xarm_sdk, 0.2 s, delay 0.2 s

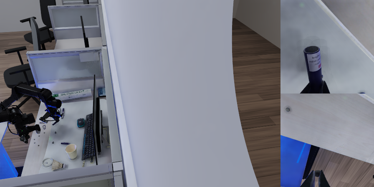R 298 -160 145, -2 -1 -100, 37 -93 0, 7. L 457 69 97, 13 -5 -99, -74 65 -13, 11. Camera 874 -1278 1305, 13 79 -60, 99 -16 0
right.set_servo_cartesian([297.8, -160.1, 144.8, -180.0, 1.2, 21.6])
right.set_gripper_position(69)
left.set_servo_cartesian([456.6, 69.4, 97.4, -172.3, 2.8, -130.9])
left.set_gripper_position(111)

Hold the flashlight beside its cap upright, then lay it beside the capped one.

right.set_servo_cartesian([297.7, -160.0, 144.6, -180.0, 1.2, 21.5])
right.set_gripper_position(0)
left.set_servo_cartesian([443.7, 56.2, 117.6, -159.0, -2.8, -118.0])
left.set_gripper_position(0)
